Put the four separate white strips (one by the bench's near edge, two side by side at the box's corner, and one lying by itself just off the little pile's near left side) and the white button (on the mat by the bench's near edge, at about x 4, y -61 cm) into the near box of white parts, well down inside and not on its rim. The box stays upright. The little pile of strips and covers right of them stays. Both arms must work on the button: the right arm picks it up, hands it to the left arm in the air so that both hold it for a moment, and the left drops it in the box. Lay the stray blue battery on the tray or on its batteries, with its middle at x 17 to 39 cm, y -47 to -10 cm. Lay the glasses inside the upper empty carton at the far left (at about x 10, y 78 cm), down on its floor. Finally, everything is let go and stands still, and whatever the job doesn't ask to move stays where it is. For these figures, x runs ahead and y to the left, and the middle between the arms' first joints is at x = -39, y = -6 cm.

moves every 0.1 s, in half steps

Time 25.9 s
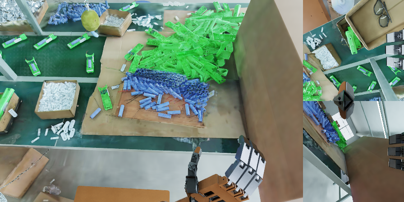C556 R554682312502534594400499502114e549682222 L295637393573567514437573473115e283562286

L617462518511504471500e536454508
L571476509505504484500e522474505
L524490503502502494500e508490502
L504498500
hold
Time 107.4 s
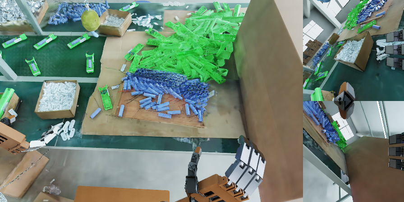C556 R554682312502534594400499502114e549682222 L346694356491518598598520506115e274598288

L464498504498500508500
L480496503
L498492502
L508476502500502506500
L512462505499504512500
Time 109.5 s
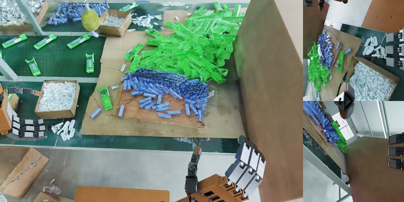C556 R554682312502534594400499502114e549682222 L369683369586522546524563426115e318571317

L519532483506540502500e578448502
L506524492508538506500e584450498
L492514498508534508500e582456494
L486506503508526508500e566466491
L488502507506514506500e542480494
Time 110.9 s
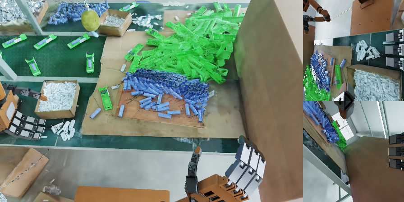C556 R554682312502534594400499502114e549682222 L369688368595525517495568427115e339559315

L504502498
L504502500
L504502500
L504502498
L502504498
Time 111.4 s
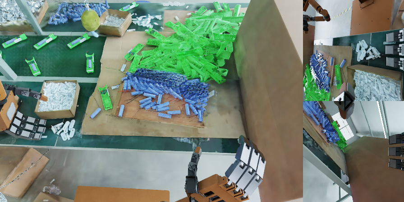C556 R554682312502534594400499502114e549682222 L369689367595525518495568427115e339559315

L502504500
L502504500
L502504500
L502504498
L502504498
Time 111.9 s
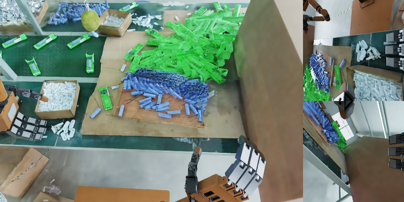C556 R554682312502534594400499502114e549682222 L370690367595525518496568427115e340560316

L502504500
L500504500
L500504500
L500504500
L500506500
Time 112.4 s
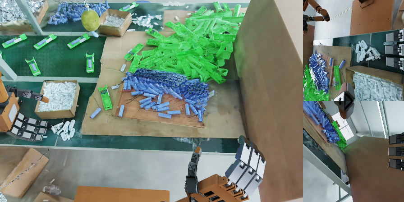C556 R554682312502534594400499502114e549682222 L370691367595525517495568427115e340561316

L500500500
L500500500
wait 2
L502500498
L504500494
L506500492
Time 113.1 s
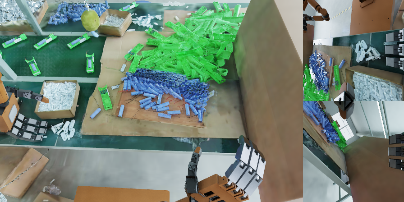C556 R554682312502534594400499502114e549682222 L370691366595525518496568427115e340561316

L506502490
L504502490
L501502488
L499504488
L500506490
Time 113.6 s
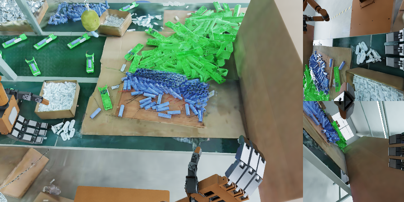C556 R554682312502534594400499502114e549682222 L371692364595525518496569428115e341560316

L502508490
L502508492
L498510494
L494514494
L492514494500502500493
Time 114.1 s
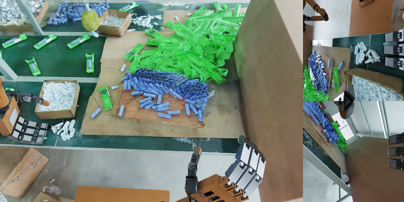C556 R554682312502534594400499502114e549682222 L370694363595525518496569428111e341560316

L492516490498504500493
L494514494498502500493
L496508500500500500494
L494510498500500500494
L492512498500500500493
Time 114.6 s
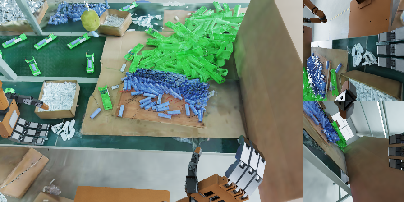C556 R554682312502534594400499502114e549682222 L369697362595525516495569427093e340562317

L496504500500500500494
L500494500500500500492
L500468500500500500495
L500444500500500500493
L500462502
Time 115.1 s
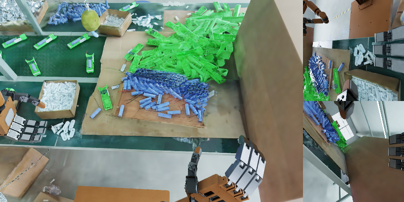C556 R554682312502534594400499502114e549682222 L368691362595525517495569427079e339558315

L500490502
hold
hold
L510464506502512504500
L523428513504526508500
L529428521506536510500
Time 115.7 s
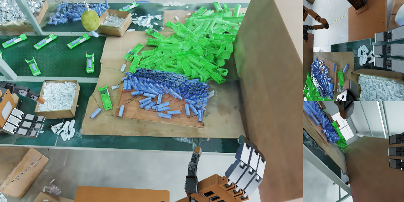C556 R554682312502534594400499502114e549682222 L371681364596528504483569430079e341552311

L531440519509540512500
L531454515511546511500
L533464512513552511500
L531472511517556511500
L530476507517560511500
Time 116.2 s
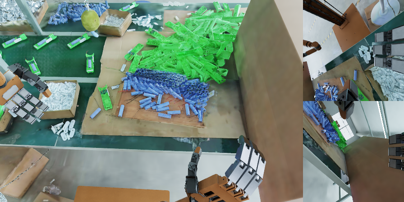C556 R554682312502534594400499502114e549682222 L380670367584540464446572456079e347545307

L524484503518562509500e493484488
L518488503522562507500e487484489
L510496506526562507500
L504504508530560507500
L498512508530560505500
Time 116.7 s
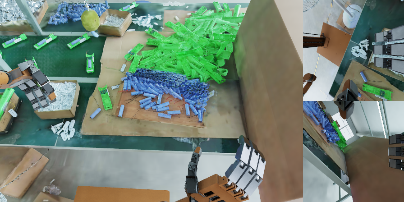C556 R554682312502534594400499502114e549682222 L385669368552557437432573510079e348542303

L491518510532558504500e431520521
L488524509526548505500e390540535
L493526512520538501500
L498554508512526499500
L502582504508518500500
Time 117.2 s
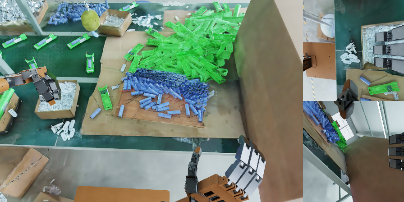C556 R554682312502534594400499502114e549682222 L382680370527571435440566546079e331552311

L502552500504508500536
L502514498500502500536
L500500502500500500509
hold
hold
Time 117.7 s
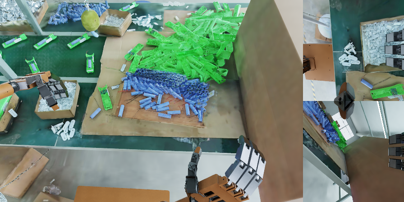C556 R554682312502534594400499502114e549682221 L383684370526571435442566548114e328558314

hold
hold
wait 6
R503502512486508509500
R503506522471514519500
R503510528465516526500
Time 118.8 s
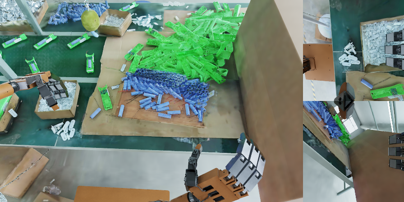C556 R555683315506548588401491511114e547682219 L383684370526571435442566548115e328558314

R505514530461518526500
R508518534459520528500
R510520538457522530500
R512522539458522532500
R512524539458522534500
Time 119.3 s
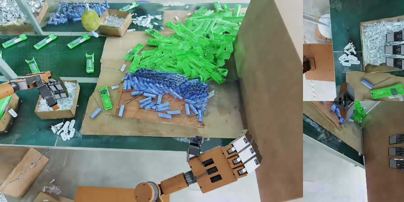C556 R558689325504581559411476539114e535681222 L383684370526571434442566548115e328558314

R516526545450526539500
R519526551444530541500
R521528553448530541500
R523532551450528539500
R522536541461520530500e502472626
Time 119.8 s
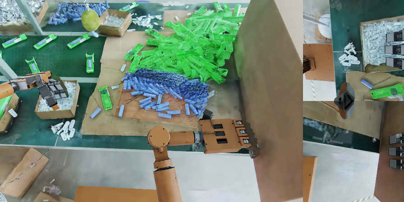C556 R565698337482597514435477572114e520676249 L383684370526571434442566548115e328558314

R520538531473516521500e527478597
R519554515485510511500
R516562507
R508538500
R502508498
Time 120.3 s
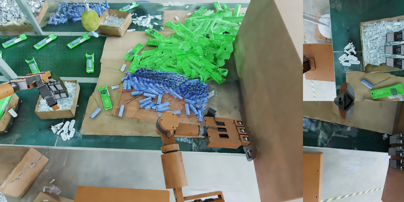C556 R568710339475597505441480578114e524674260 L383684370526571434442566548115e328558314

hold
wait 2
R509504514500508500500
R517510527500518500500
R525510527500518500500
R531508523500514500500
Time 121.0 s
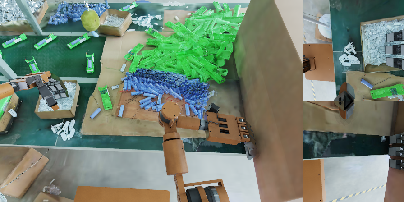C556 R573712344476597508449480584114e525670269 L383684370526571434442566548115e328558314

R519504511500508500500
R504500502e512500507
Re512502501
hold
R500502500
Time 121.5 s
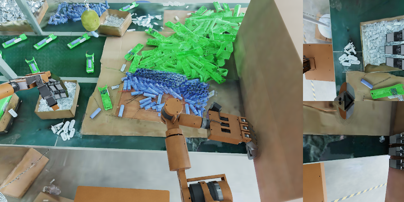C556 R574712345476597509451480585114e527669272 L383684370526571434442566548115e328558314

R500504500
R500504500
R500504500
R500504500
R500504500
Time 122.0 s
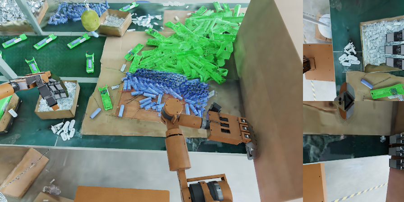C556 R574713345476597509451480585114e527669272 L383684370526571434442566548115e328558314

R500506500
R500506500e514502501
R500504500e514502503
R502504500
hold
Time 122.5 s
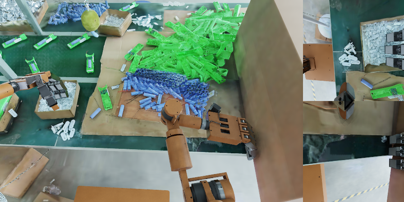C556 R574714345476597509451480585114e529669272 L383684370526571434442566548115e328558314

R500504500
R500504500
R500504500
R500506500
R500506500
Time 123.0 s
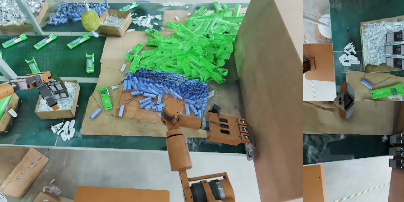C556 R574715345476597509451480585114e529669272 L383684370526571434442566548115e328558314

R500500500
R500500500
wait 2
R488500495500494500500
R477500487500490502500
R469500481500486502500
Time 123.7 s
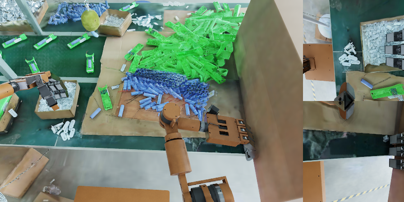C556 R571715343475597508447480582114e528671268 L383684370526571434442566548115e328558314

R463500480500482500500
R461502476500480498500
R459502472500480500500
R459502478500488500500e502514466
R459502486500494500500e501506486
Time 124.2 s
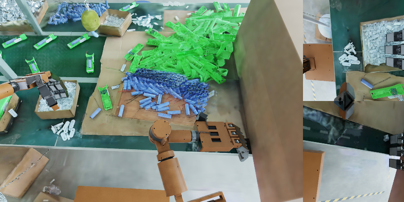C556 R560715338475597504435480573114e526676256 L383684370526571434442566548115e328558314

R462500492
R466500494
R468500496
R474500495
R490496496e510502506
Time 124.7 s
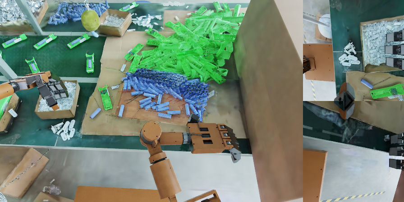C556 R552715336475597504434480573114e523676256 L383684370526571434442566548115e328558314

R502492500e520504509
R504494502
hold
hold
hold
R502484500
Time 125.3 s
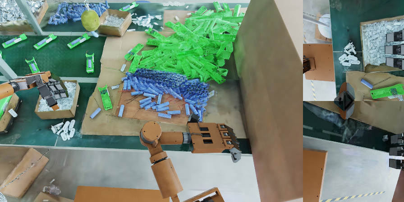C556 R552714336474597503435480573114e525676257 L383684370526571434442566548115e328558314

R504468500
R510476502500502498500
R516488501
R542494498496512490475
R562500497491524480475e521484551
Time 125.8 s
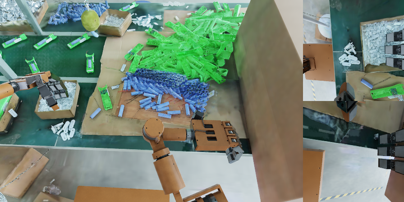C556 R559710336480598502439486578089e527675261 L383684370526571434442566548115e328558314

R572502496489528477475e521476567
R582498498489530475472
R568500499489526479486
R554500499491522482482
R530514501496512490500
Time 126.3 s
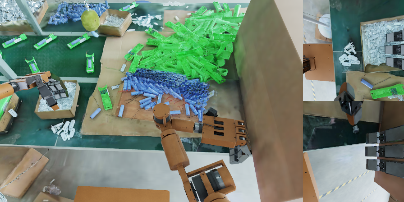C556 R577711336499600496457503590046e530667277 L383684370526571434442566548115e328558314

R510524500
R502516500
R500504500
hold
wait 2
R500502500
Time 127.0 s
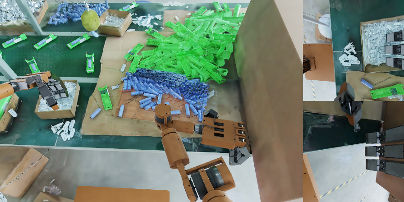C556 R578714335500600495458504591045e530666279 L383684370526571434442566548115e328558314

R502504502
R502504502
R500504502
R500506502
R500504502
